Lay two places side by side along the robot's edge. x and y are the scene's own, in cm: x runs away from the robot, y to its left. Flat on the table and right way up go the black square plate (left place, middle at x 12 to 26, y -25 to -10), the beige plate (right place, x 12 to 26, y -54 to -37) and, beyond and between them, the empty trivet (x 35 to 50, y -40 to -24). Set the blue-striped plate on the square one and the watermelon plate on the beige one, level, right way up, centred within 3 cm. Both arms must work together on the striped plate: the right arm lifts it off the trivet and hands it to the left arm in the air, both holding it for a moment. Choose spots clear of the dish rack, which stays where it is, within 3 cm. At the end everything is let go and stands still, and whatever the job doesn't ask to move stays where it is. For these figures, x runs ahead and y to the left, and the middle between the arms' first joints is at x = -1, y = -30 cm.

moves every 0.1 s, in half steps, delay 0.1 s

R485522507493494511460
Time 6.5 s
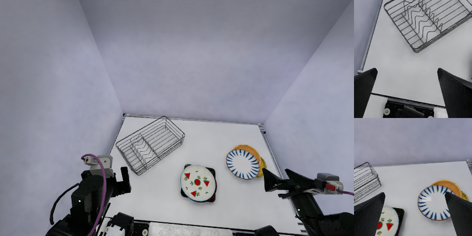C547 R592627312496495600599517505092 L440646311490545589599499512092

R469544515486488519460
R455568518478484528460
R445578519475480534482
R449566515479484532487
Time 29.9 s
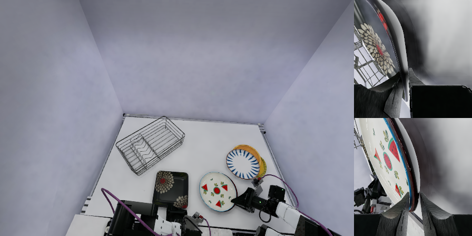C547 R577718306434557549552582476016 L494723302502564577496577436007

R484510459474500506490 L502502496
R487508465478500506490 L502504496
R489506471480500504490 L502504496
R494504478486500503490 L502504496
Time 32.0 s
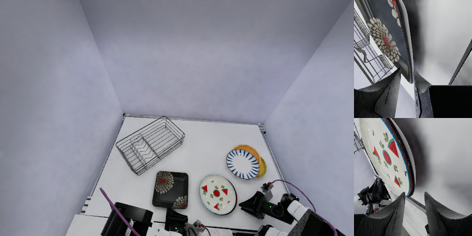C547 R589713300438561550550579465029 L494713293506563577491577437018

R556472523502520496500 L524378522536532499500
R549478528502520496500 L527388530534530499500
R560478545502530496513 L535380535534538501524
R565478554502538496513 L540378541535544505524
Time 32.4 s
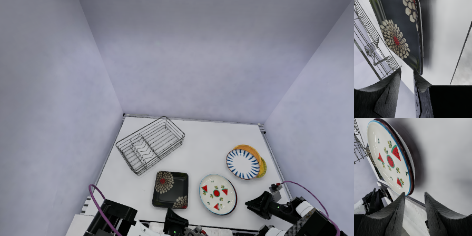C547 R594710301442561554547579461032 L495704292515564575485577437024

R578474567502548496510 L538372545533550509517
R590468580505554493500 L538368545531552509500
R594462586507556493500 L538374543529552509500
R592460584508556495500 L536386543527548512500
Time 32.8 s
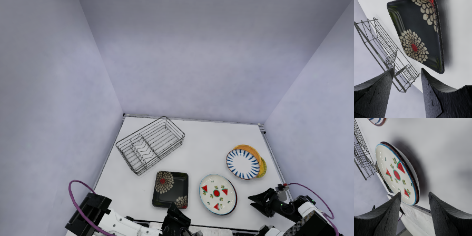C547 R600708307453563562537578449042 L499691293531566569465575444041

R579464569509544493500 L532408539527534508500
R572466568509538491500 L534418541526526504500
R568470564509534489500 L532428541524520502500
R568472564509532487500 L530430543524514498500
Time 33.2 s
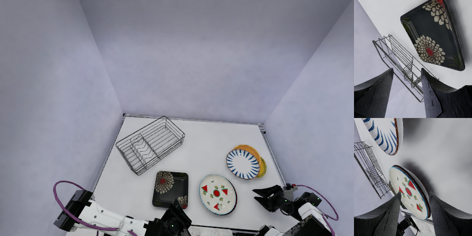C547 R607706314465563569524578442042 L502685295539569561449571452041

R564474561511528487500 L530428541524510494500
R555476549511522487500 L526434538523504490500
R542482544511516487500 L522444542525498488500
R532486539509510487500 L518454547525492488500
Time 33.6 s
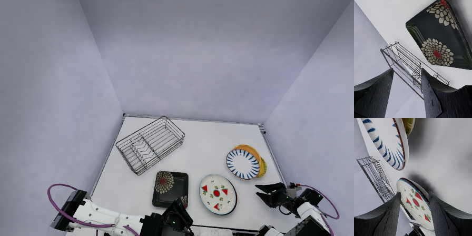C547 R611705318472563572518577439042 L504683296543571556442569457041

R524492538509506489500 L517456551525490486500
R519496536507506491500 L515460551525488488500
R519500534507506491500 L513464551525488488500
R515504533505506493500 L511468551525486490500
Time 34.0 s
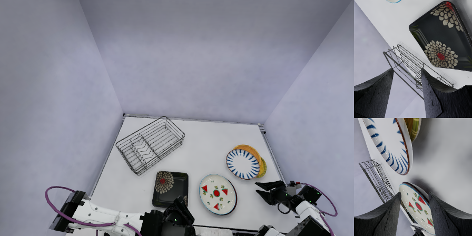C547 R611705321473563572518577439042 L506682298545571555442570458041

R516502527507506493500 L508468549525486490500
R518498524507506491500 L502470546525486490500
R520494520507506491500 L500472542525486492500
R520492520507504491500 L498472540525484492500
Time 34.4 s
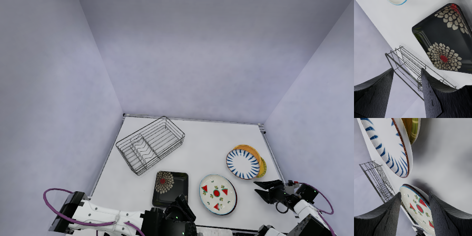C547 R611707322473564572517577439042 L508682299546570554442570458041

R520492518509504491500 L496468541525482492500
R520492518509504489500 L496468541525482492500
R518494516507502489500 L493470539525482492500
R513496513505502491500 L493472535526484494500
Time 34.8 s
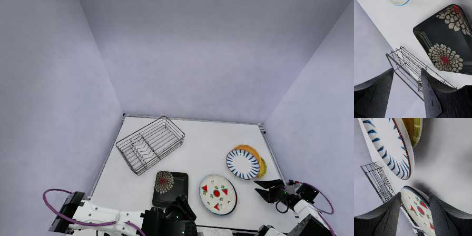C547 R612706324475563574517578439042 L509681300547568555444572458041

R509496509505500493500 L491476531522486496500
R507496505 L490478525520488498500
L490482521516490501500
L489488515512492501500
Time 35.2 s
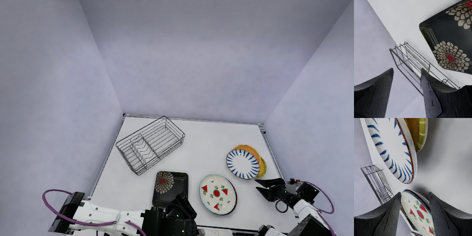C547 R613706325477562575519578441042 L508679302547564561448576461041

L493492509508494501500
L494496505504496502500
L496500502
hold
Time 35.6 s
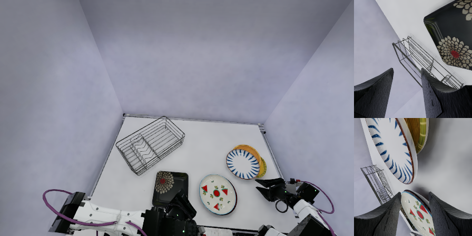C547 R613706325477562575519578441042 L508678304545561565448577463041

hold
hold
R497510516504500498500
R495520537507502491500
R494528547507502493500
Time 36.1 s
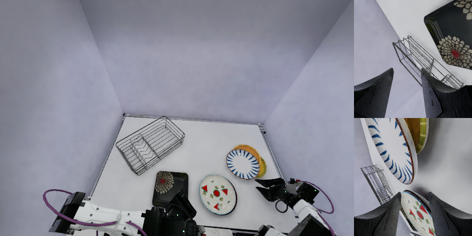C547 R612707326477561576521579442042 L507678304545561565448577463041

R496528549505504493500
R508522547506506495500
R510516543506506495500
R509510533504506496500
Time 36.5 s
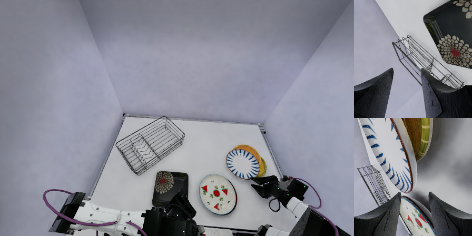C547 R610712331476561576521579443042 L507678304544562565447577463041

R506510528504506496500
R506508524502504496500
R504512522
R502514520500504498492
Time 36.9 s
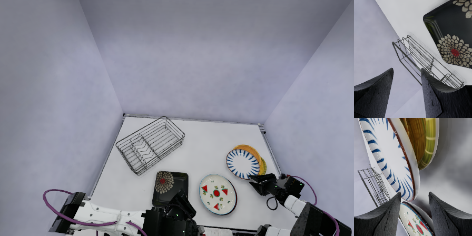C547 R610713334477561576521579443042 L507678304544562565447577463041

R502512522500504498492
R504508518502504498494
R505506514500504498492
R507502509502502498492
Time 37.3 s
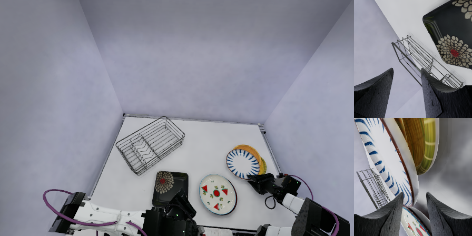C547 R609715336477561576521579442033 L507678304544562565447576463041

R505502508502502498494
R505502508
R505502508
R503502506
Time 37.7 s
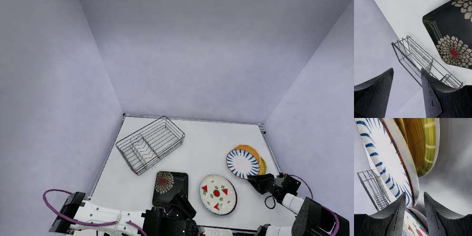C547 R609715336478561576521579443027 L507679304544562565447576463041

R502500504500502498494
R504498504500502498494
R504498502500500500475
R502498502500500500479
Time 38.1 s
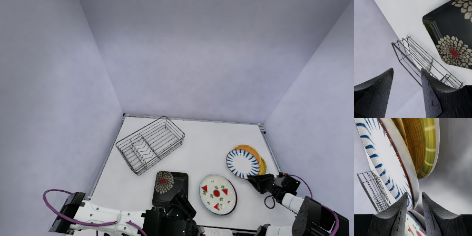C547 R610715337478561576521579442013 L507679304544562565447576463041

R502496502500500500488
R502494502502498500491
R502494502502498500491
R502494502502498500491
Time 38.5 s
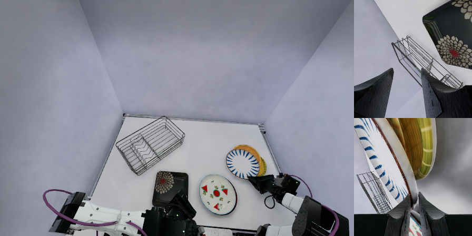C547 R610716336479562576521579442010 L507678304544562565448576463041

R500494502
R500494502
R500494502
R500494502
R498494502
R498494502
R498494504
R498494504
R498494504
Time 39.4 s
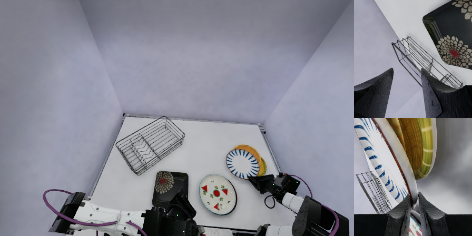C547 R610716336478562575521578442010 L507678304544562565448576463041

R500496502
R500496502
R500496502
R498496504
R500496504
R500496502
R500496502
R500496504
R500496504
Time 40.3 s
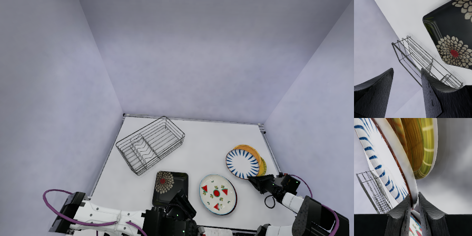C547 R610715336478562575521579442010 L507678304544562565448576463041

R502496504
R502496502
R502496502
R500496502
R500496502
R500498502
R500498502
R500484504
R502470504
R494440499502500504491
R485412491503498506491
R450404480503484506491
R419412469501472508491
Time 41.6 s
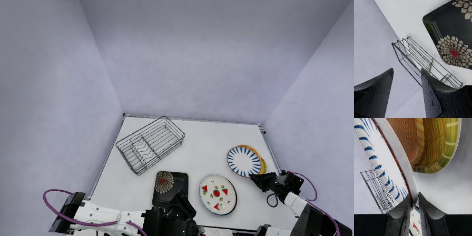C547 R609704337478559578523581445010 L507678304544562565448576463041

R398448459493464511491
R385478450487460511491
R391496450485462509491
R399496453487464507491
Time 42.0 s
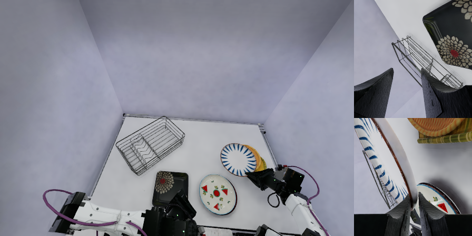C547 R594696333463559572531581450010 L507678304544562565448576462041

R404490458492466505491
R406488460494466503491
R406488462494466503491
R408488462492468503491
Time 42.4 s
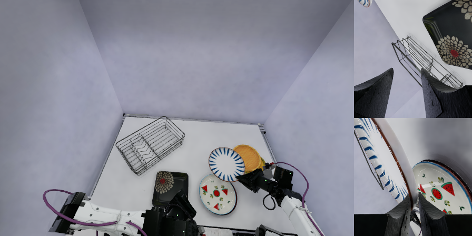C547 R579694327449559562540581457010 L507678304544562565448576462041

R411490466492470501491
R442492477492482501491
R446490483494484499491
R451490486494488499491
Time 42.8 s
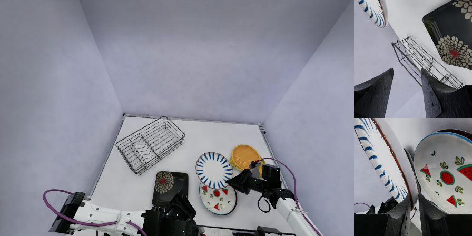C547 R566693322437559550546581463010 L507678304544562565448576462041

R443488487496486498491
R445490487496484498491
R468494497498494496491
R478496504498500496491
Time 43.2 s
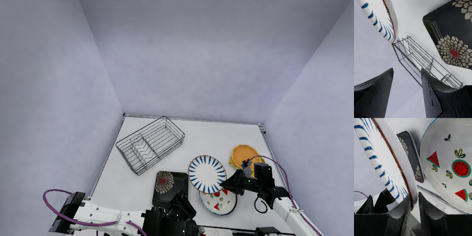C547 R557690318430559541550581469010 L507678304544562565448576462041

R483498508497500494491
R480500506497500494491
R483498508500500496491
R485500507498502496491
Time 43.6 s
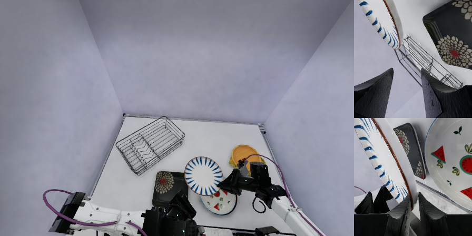C547 R553690316429559537551581470010 L507678304544562565448576462041

R487502509500502496491
R487500511500502496491
R487500511502502496491
R491498515
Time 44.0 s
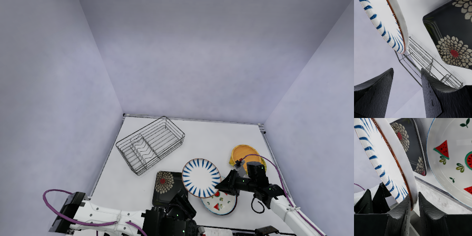C547 R551690315427560534552580471010 L507678304544562565448576462041

R496498518504506496491
R500498520504506496491
R502498522504508496491
R502498522504508496491
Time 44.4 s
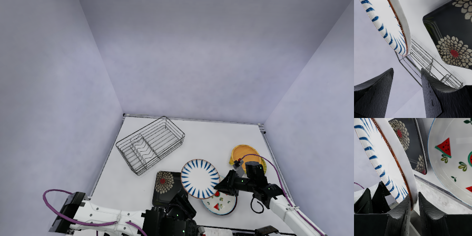C547 R550690315427560533552580471010 L507678304544562565448576462041

R502500520504508496491
R502500518504506496491
R501500514
R501498508
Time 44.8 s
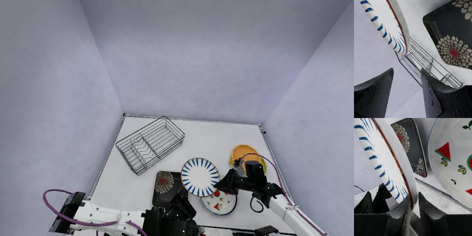C547 R550690317429561536553579470010 L507678304544562565448577462041

hold
hold
hold
hold
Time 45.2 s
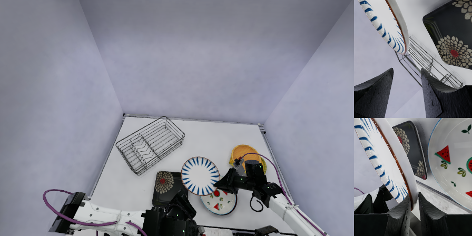C547 R550690317430561536553579470010 L507678304544562565448577462041

L518514518500502496500
L531526533499504492500
L533530533499506492500
L531542527500508500500
L532544519500510504500
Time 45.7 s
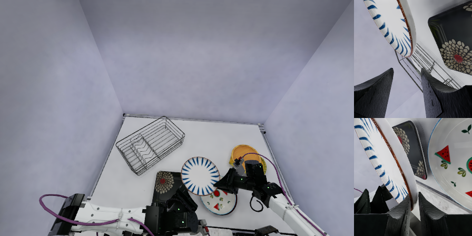C547 R550690317430561536553579470010 L510679309547559566454580461041

L530548521501510506500
L522552522501508508500
L515544513501508508500
L515538511499508506500
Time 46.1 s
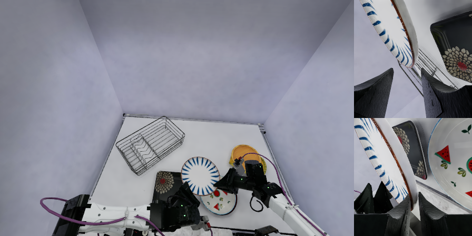C547 R550690317430561537553579470010 L513682313547559566453580462041

L513536509499508506500
L509538509499506508500
L507544507499506510492
L505544506499506512492
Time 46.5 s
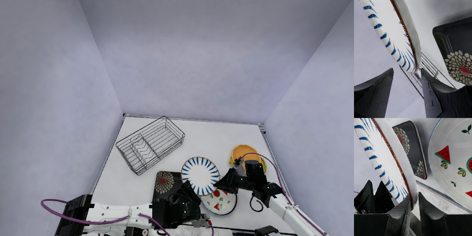C547 R550690317430561537553579470010 L515683315548558566454580463040

L503542506499504510494
L502534504499504508491
L502530500499504506492
L502528498499504506494
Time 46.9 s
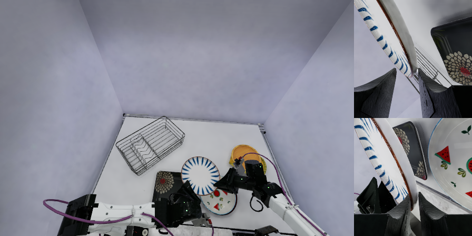C547 R550690318430561537553579470010 L515686316547559566452579463027

R500502496 L504524500498506504500
R500502496 L504524500498506504500
R500502496 L502522498498504504500
R500502496 L494516499501502506494
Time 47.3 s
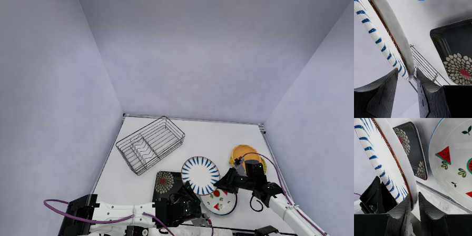C547 R550689318430561537553579470010 L516687316548559565451579463027

R500502496 L490506501503498506494
R502504496 L490502501503498506474
R502504498 L492500503502498504478
R502504498 L492498503502498504487
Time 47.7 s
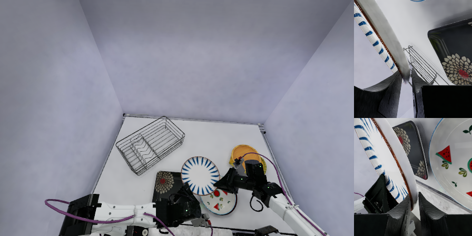C547 R550689317429561537553579471010 L515688316547560565450578463010

R502504498 L494498501502498504491
L494498501502498504491
L494498501502498504491
L494498501
L494498501
R500504498 L494498501
L494498501
L494498503
L492498503
L492498503
L492498503
L492498503
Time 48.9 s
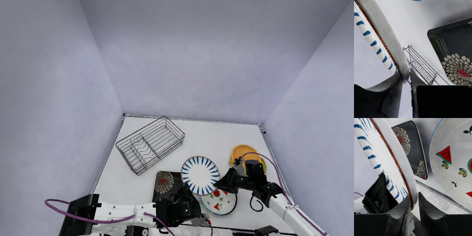C547 R550689317429560537553580472010 L515688316547560565450579463010

R502504498 L492500503
R502504498 L494500503
R502504498 L496502500
R502504498 L496502500
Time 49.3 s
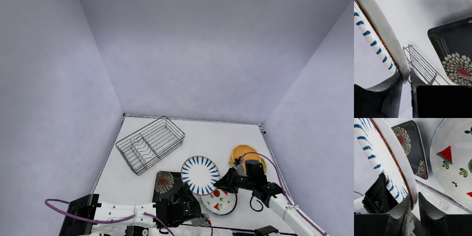C547 R550689317429560537553580472010 L515688316546560565450578463010

R502504498 L496502500
R502504498 L496502502
R500504498
R502504498
R502504498
R502504500
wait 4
R506512495496502496491 L520480500501502484491
R507524493493502493491 L544460498499504468491
R509522491493502493530 L558444497498506458491
R509518491495502492530 L572426496499506446491
R528504477491500493527 L576422495499506444491
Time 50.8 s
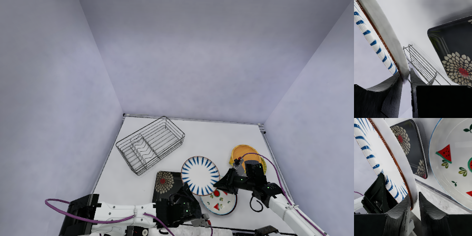C547 R550690317429561536553579471036 L515688316546560565449578464010

R543492464489500493500 L578416495499506440491
R561478462491498489500 L576420495499506444491
R570462470495496484500 L572422494497506446491
R566474494497492468500 L568424494497506448491
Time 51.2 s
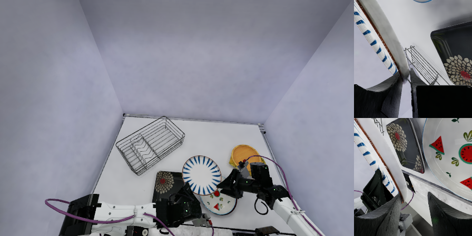C547 R557687313431563536553578466039 L517687316549558565452580464010

R561494513494488454500 L566424494497506450491
R548522524489484445494 L560430493497504450491
R547540534488486439494 L551434491497502450491
R545546536488488437495 L527452486496494452491
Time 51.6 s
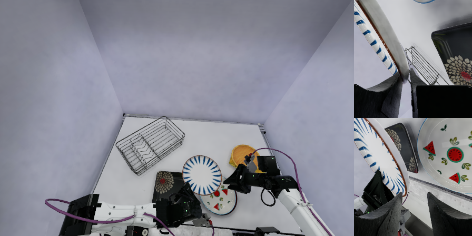C547 R563684318440574531566567467034 L517686316549558565453581464010

R545538536492488436500 L500472478496488454491
R541528532495492446500 L490476481496486456491
R541526532496492450500 L472494478497482462491
R541526528494492450500 L464502481495480466491
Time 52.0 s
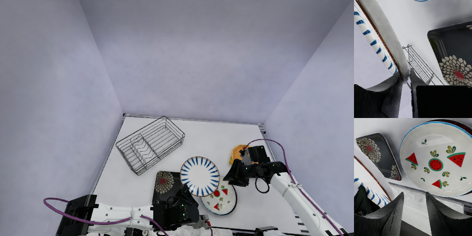C547 R565688323455586526580551468033 L513688313549556567458582461010

R539524531494492452500 L460508480495478470491
R539524535494490450500 L452518476495478472491
R541524534493490448500 L448522475496476474491
R541522532494492450500 L450522476496476474491
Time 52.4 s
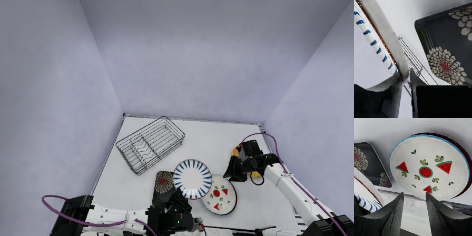C547 R567691328468592522588537470033 L504694310544557570461582457010

R543522534493490448500 L448528477496476474491
R545522536493490444500 L448534477496474474491
R545518532493492448500 L458530482496476474491
R545518534493490446500 L464542483496478476491
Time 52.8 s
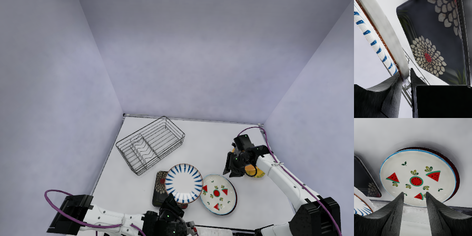C547 R569693334484597518594521473033 L495701305539559571464581453010

R549518532493490444500 L471554487498480476491
R547514528493490448500 L479550490500484478491
R547516534491490445500 L489554493500488480491
R552516538491488441500 L504548496502488476491
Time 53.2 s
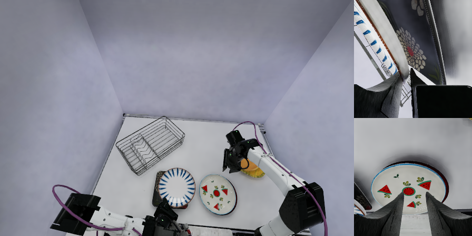C547 R571696339499599516597505475033 L487710304533561572464579450010

R554516547490488435500 L502540502504490482491
R555518549490486431500 L490534505507494491491
R558516545487486427500 L479524510508496499491
R560512545487486427500 L473520512509496505491
